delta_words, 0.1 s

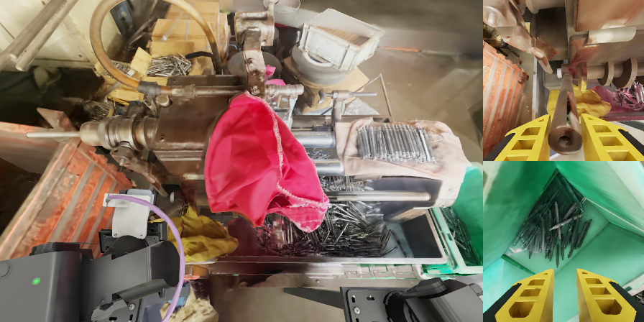R 760 695 136, 3 100 -1, -75 2 -66, 19. L -189 456 103, -2 74 67, 100 6 -4, 26. Camera 539, -1 88 48, 100 1 0

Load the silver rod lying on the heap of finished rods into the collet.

R right 12 up 6 away 5 tipnear 3 ccw 22 tipright 5 close 1 L right 0 tipaway 0 close 26
